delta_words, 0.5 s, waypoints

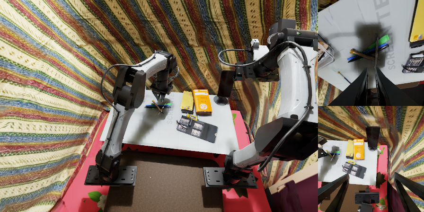R 345 436 502, 0 88 47, 100 1 -2, 98. L 8 670 603, -5 100 -8, 91 1 -41, 19. Camera 746, 0 77 64, 100 0 0

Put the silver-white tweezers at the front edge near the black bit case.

R right 0 L right 17 down 15 near 3 tipnear 1 cw 2 close 1
